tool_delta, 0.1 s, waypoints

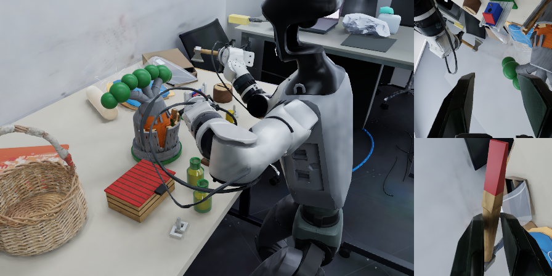R 54 419 1167, -16 28 94, -14 94 -31, 14. L -16 394 736, -2 34 94, -88 44 -18, 38. Camera 609, 0 55 84, 100 -1 0

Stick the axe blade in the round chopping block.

R553531498472540518486 L501500500500500499502
